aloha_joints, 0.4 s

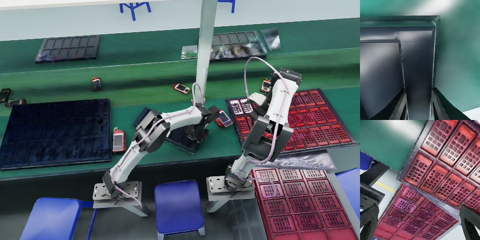R joints -32 90 89 -89 0 -67, 227 -400 227, -1 0 -100, 57 -82 -1, 89. L joints -59 138 111 -66 0 -29, 236 -124 33, -2 4 -100, -48 -87 -2, 26. Camera -197 -23 938, 53 -2 -85, -6 -100 -1
[-1.022, 2.410, 1.945, -1.151, 0.001, -0.514, 0.29, -0.553, 1.577, 1.545, -1.548, 0.001, -1.167, 1.00]

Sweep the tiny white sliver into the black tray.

[-1.013, 2.420, 1.936, -1.094, -0.001, -0.525, 0.00, -0.553, 1.577, 1.545, -1.548, 0.001, -1.167, 1.00]
